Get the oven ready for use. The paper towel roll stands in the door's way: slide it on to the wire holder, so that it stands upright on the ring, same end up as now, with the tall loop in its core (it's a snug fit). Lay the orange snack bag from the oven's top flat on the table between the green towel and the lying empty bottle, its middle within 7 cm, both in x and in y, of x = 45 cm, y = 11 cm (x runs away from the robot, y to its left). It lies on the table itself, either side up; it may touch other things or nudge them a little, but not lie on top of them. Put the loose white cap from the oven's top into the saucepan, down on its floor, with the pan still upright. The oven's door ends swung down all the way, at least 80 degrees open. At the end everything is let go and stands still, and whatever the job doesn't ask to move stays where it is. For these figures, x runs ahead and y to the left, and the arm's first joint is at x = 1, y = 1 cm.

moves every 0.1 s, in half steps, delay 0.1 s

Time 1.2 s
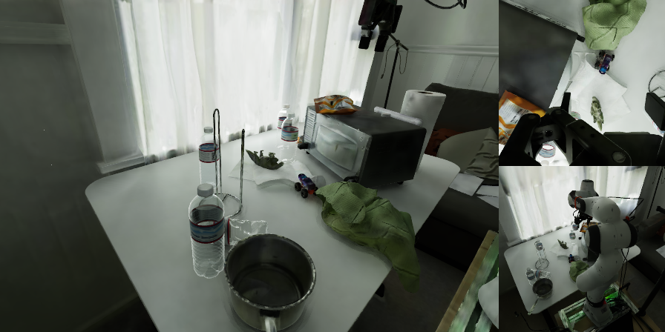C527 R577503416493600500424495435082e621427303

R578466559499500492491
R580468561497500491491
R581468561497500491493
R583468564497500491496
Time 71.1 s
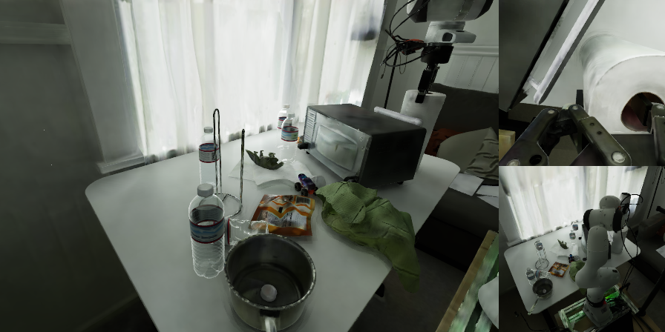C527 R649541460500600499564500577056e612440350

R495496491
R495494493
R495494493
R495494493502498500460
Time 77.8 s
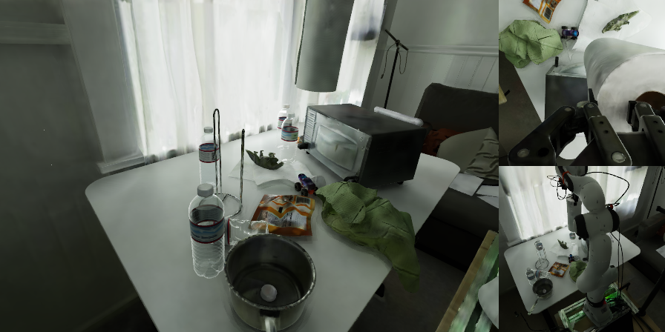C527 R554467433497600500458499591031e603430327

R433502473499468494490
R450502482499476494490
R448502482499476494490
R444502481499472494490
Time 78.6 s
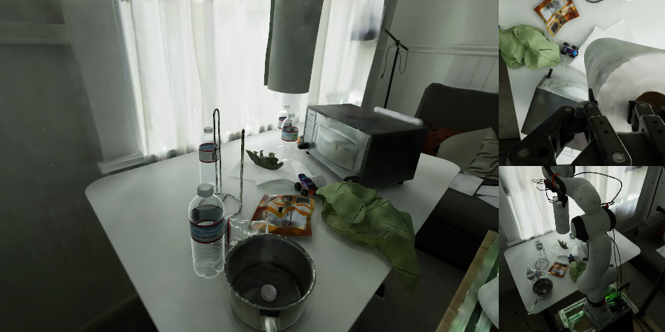C527 R533467420497600500432498573031e600430326

R418506479501466492490
R418506481501464492490
R420506483501464492490
R418506483499464492490
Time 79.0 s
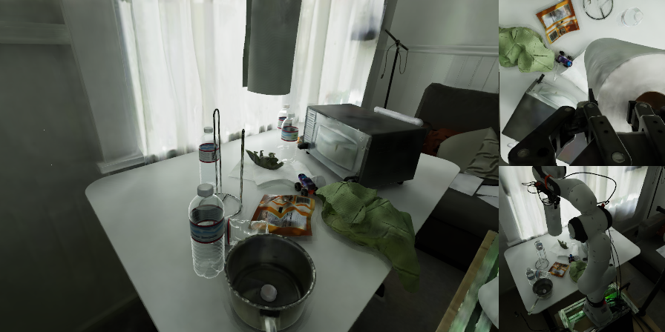C527 R519467413497600500419497559031e596431326

R418506483499466492490
R421506486499468494490
R442506497501476494490
R451506502501480494490
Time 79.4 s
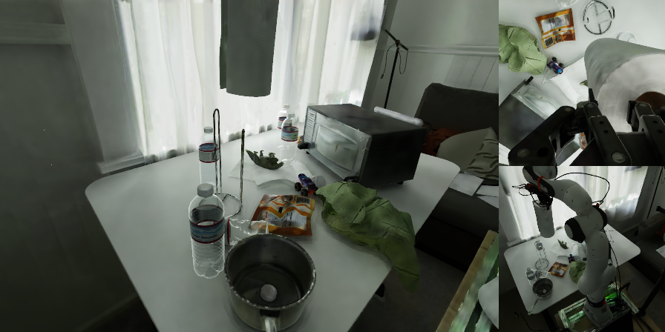C527 R507467407497600500410497544031e591433328

R461506504501482492490
R463506504499484492490
R467508505499486492490
R470510510499488494490
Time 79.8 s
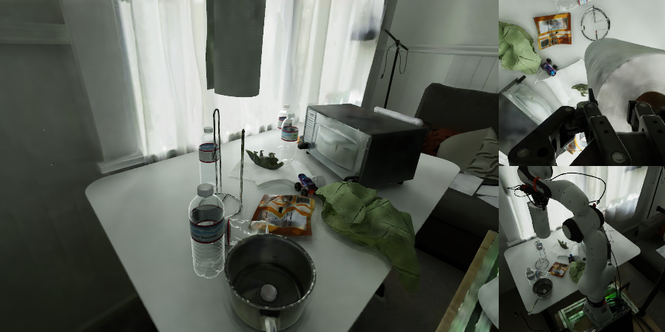C527 R502466404497600500407498537031e588434329

R476510512501490494490
R478510513501490494490
R480508511501492494490
R480508511501492494490
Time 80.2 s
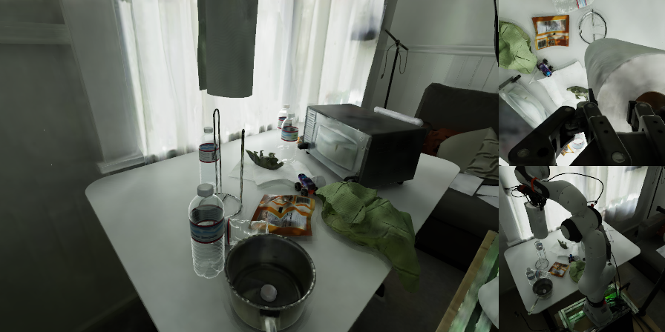C527 R498466403497600500405497532031e586435330

R482510511501494492490
R488510514499496492490
R493512517499498492490
R495512521501498494490
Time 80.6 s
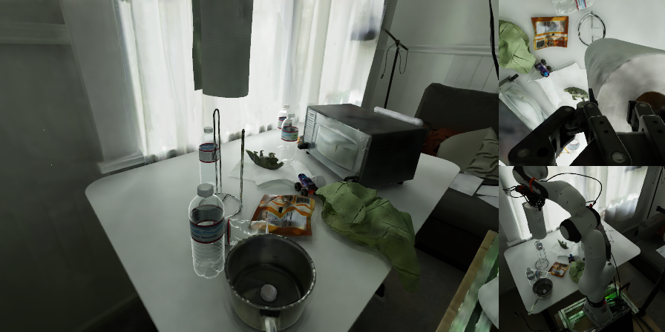C527 R496466402498600500404498529031e585436330

R497510522501498494490
R499510520
R499510520
R499510520501500494490
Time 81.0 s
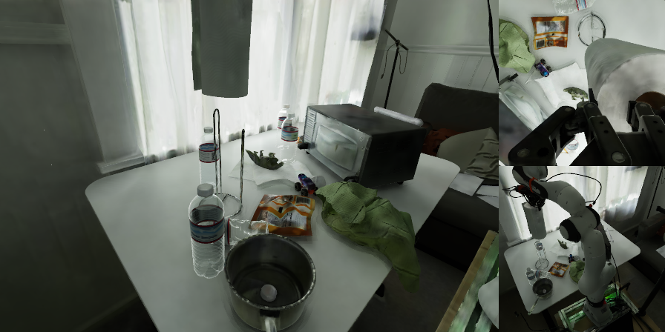C527 R496466402498600500404498529031e584436331

R499512520501500494490
R499512520501500494490
R499512520501500494490
R499512520501500494490
R499512520501500494490
R497510518
R498506514
R499500508
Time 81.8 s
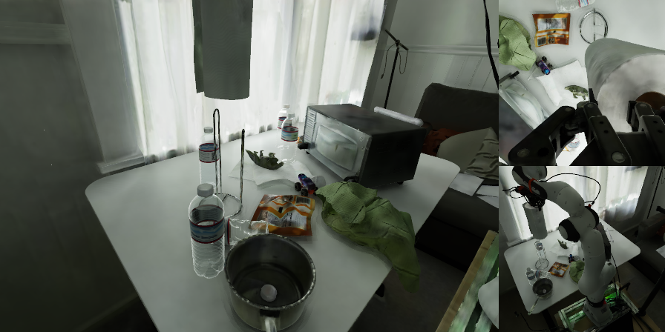C527 R496468404500600500404500528031e583437332

R501496504
R504494503
R504496501
R504498503
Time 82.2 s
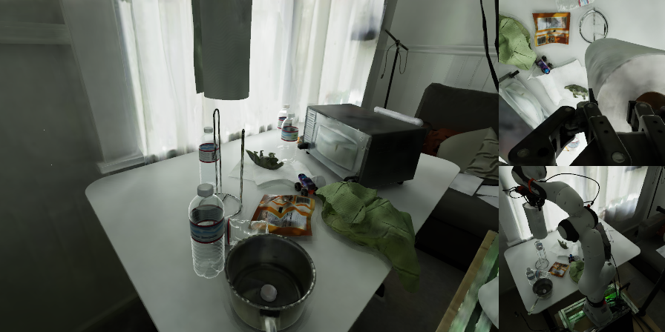C527 R496468404500600500404500528031e582438333

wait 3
R492502472
R480502444498500498490
R473502417
R469504400496504497490
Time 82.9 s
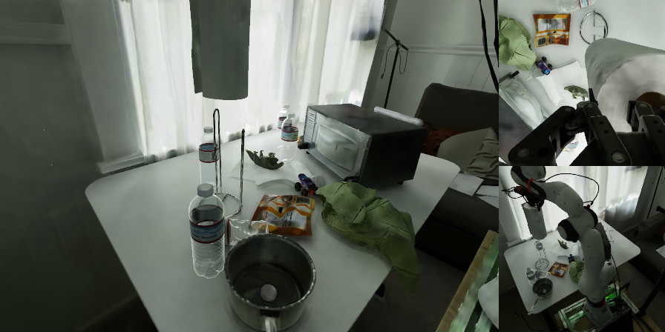C527 R494468401500600500404500527031e581438332

R479510412
R491520428498506498490
R505532454
R510540473
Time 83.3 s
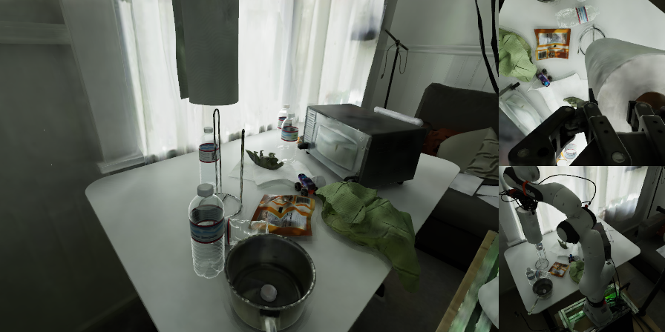C527 R489469390502600498404503526031e581437329

R511546483
R510550487502506502490
R510550487502506502490
R510550485502506502490
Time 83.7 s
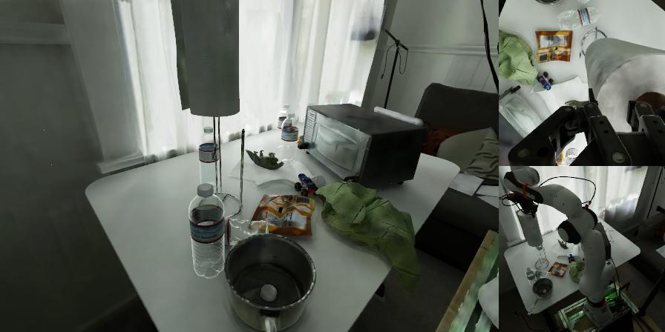C527 R489475389503600497404503526031e583436327

R512562486502506502490
R514574486501506504490
R514590486501506504490
R517598484501506504490
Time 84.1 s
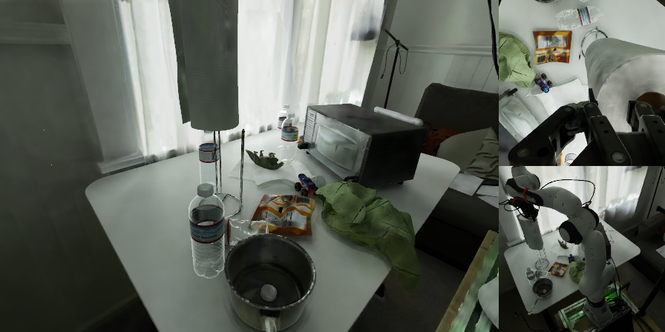C527 R488485389503600497404504526031e585435326

R519596485501506504490
R519596485501506504490
R519596485501506504490
R519596485501506504490
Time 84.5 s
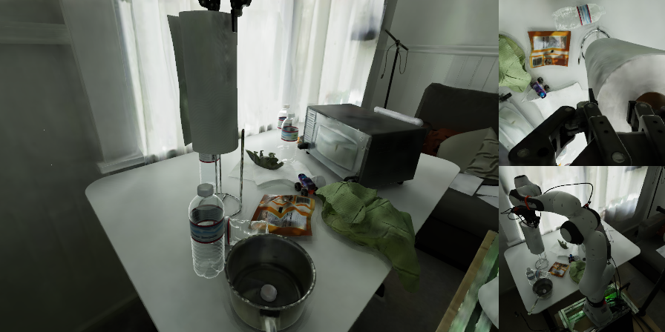C527 R488499389503600497404504526031e586434325

R519598485501506504490
R518598487503506505490
R518596487503506505490
R518596487503506505490
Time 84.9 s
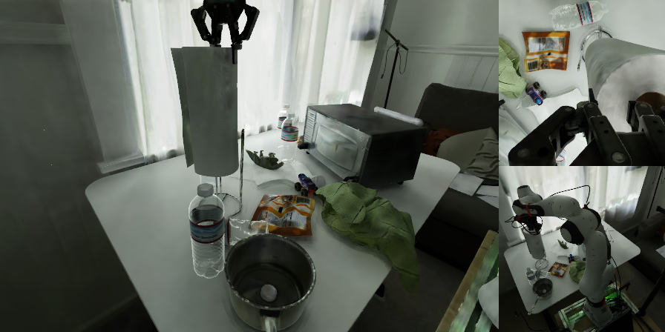C527 R488514389503600497404504526031e586434325

R518594489501506504490
R516588490501506504490
R513570492501506504490
R511560492501506504490
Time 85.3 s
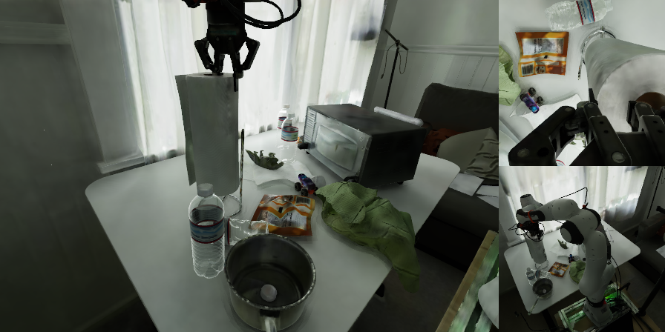C527 R489527388503600498404504526031e586434325

R509550493501506504490
R509544493501506504490
R509534493501506504490
R509530493502506502490
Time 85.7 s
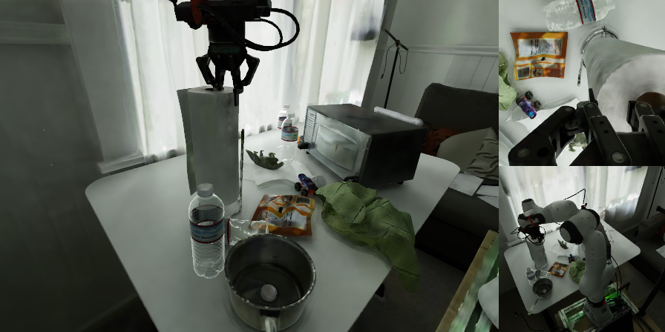C527 R489533388503600498403503526031e585434326

R509526493502506502490
R509526493502506502490
R509526493501506504490
R509526493501506504490
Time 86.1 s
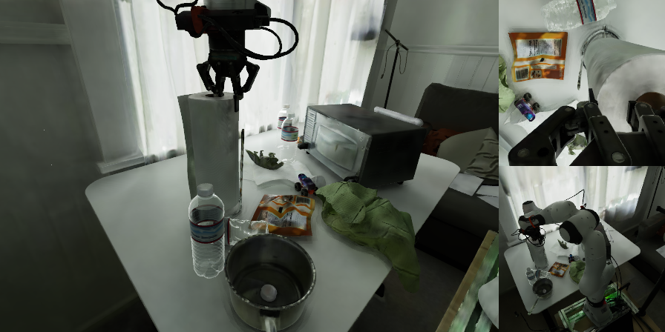C527 R489536388503600498403503526031e584435326

R509526493501506504490
R509520493502506502490
R509514495502506502490
R509510495502506502490
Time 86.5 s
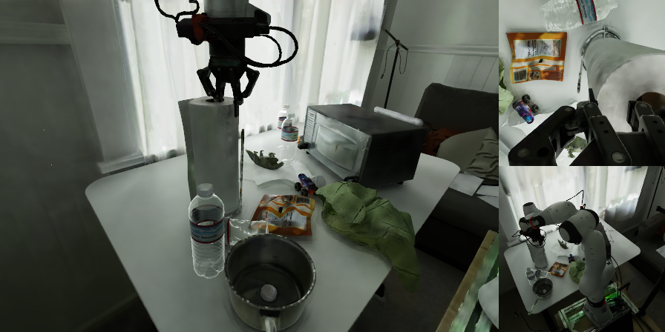C527 R489539388503600498403503526031e584435327

R509506495502506502490
R509506495502506502490
R509506495502506502490
R509506495502506502490
R509506495502506502490
R509504495502506502490
R507502495
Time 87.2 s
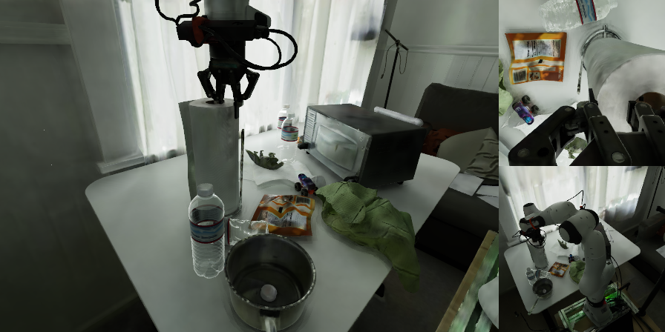C527 R490539388503600498404503527031e584435327

R507502493
R505500495
R503500494
R503500494
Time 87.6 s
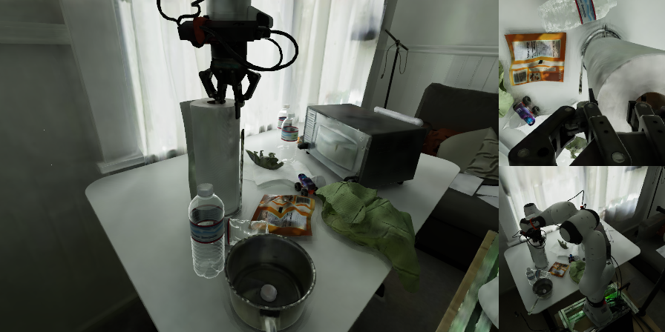C527 R490539388502600498404502528031e585435326

R503500494
R503500494
R503500494
R503500494
R503500496
R503500496
hold
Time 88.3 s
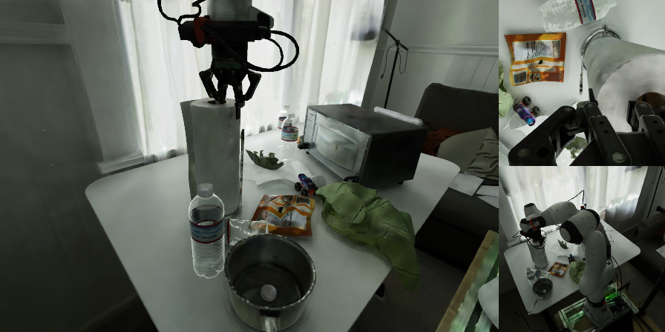C527 R490539388502600498404502529031e585434326

hold
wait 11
R500496498500500500514
R500494498500500500511
R500454500500500500511
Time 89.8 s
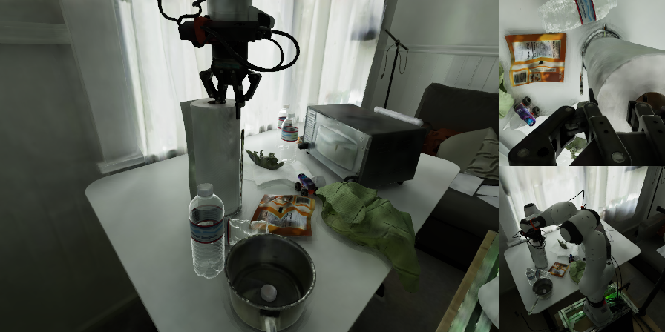C527 R490539387502600498404502529036e586434326

R502416500500500500505
R519396509500498500500
R532392517502496500500
R554422529502490500500
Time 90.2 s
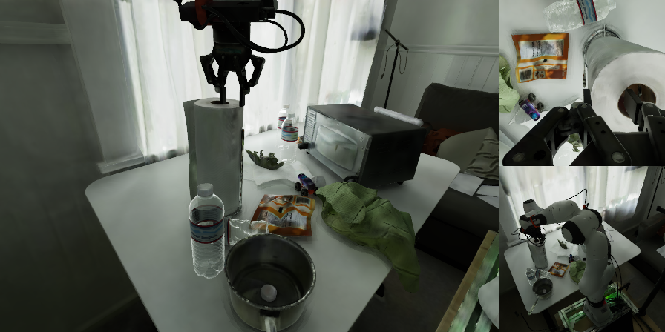C527 R493528387501600499404502529042e590432323

R573454536502484500500
R585480542502480500500
R593496541502480500500
R595502537504478501500
